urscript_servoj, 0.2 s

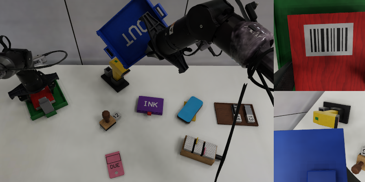R joints 33 107 -105 4 54 72, 429 -26 281, 48 40 -78, -50 -61 -62, 3. L joints 5 130 -95 7 50 -31, 476 365 27, 14 9 -99, 52 -86 0, 72. Camera -2 20 688, 59 -1 -80, -2 -100 0
servoj([0.5724, 1.8617, -1.8392, 0.0765, 0.9341, 1.2539]) # right
rq_move(248) # right
servoj([0.0915, 2.2683, -1.6573, 0.1238, 0.8723, -0.5431]) # left
rq_move(73) # left

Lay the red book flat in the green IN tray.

rq_move(255) # right
servoj([0.0786, 2.2739, -1.6510, 0.1322, 0.8509, -0.5535]) # left
rq_move(176) # left
